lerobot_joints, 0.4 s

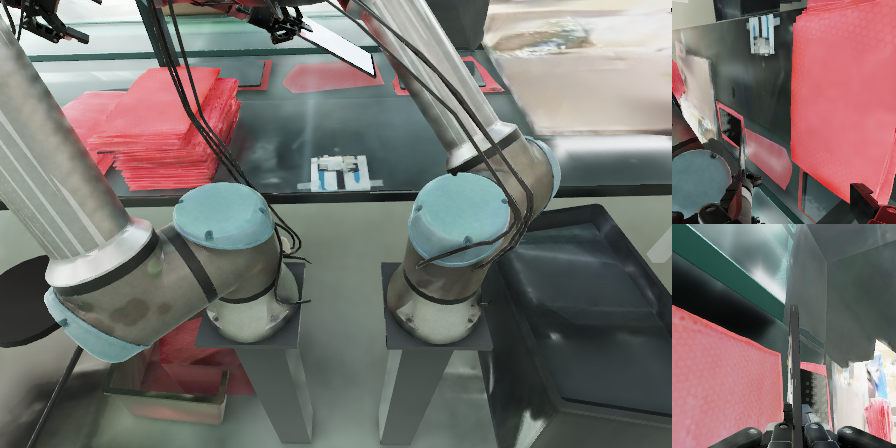R joints -45 -142 -52 -109 36 -132, 754 102 149, 33 -80 -50, 4 -51 86, 7. L joints 134 -71 82 -80 -139 43, 448 481 290, 35 -71 -61, -2 65 -76, 87. Camera -343 -10 565, 68 3 -74, 2 -100 -2
{"right_j1.pos": -45.5, "right_j2.pos": -141.7, "right_j3.pos": -51.7, "right_j4.pos": -109.4, "right_j5.pos": 36.3, "right_j6.pos": -131.9, "right_grip.pos": 8, "left_j1.pos": 133.7, "left_j2.pos": -71.0, "left_j3.pos": 82.0, "left_j4.pos": -79.9, "left_j5.pos": -138.9, "left_j6.pos": 42.6, "left_grip.pos": 100}

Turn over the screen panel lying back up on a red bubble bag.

{"right_j1.pos": -45.2, "right_j2.pos": -142.7, "right_j3.pos": -51.5, "right_j4.pos": -108.8, "right_j5.pos": 36.3, "right_j6.pos": -131.8, "right_grip.pos": 0, "left_j1.pos": 133.7, "left_j2.pos": -71.0, "left_j3.pos": 82.1, "left_j4.pos": -79.9, "left_j5.pos": -139.0, "left_j6.pos": 42.6, "left_grip.pos": 100}
